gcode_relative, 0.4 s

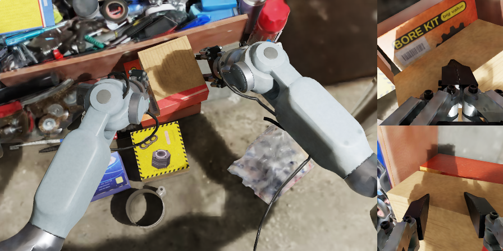R 572 -27 169, 35 36 -86, -86 -25 -45, 42. L 540 102 164, 41 -20 -89, 88 -16 44, 0. Camera 146 39 1333, 24 -2 -97, -9 -100 0

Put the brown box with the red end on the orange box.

T1 G91 G1 X2.0 Y20.3 Z-11.0 A0.1 B-0.2 C-1.5 S42.2
T2 G91 G1 X4.1 Y21.2 Z-11.4 A-0.2 B-0.1 C-1.5 S0.0
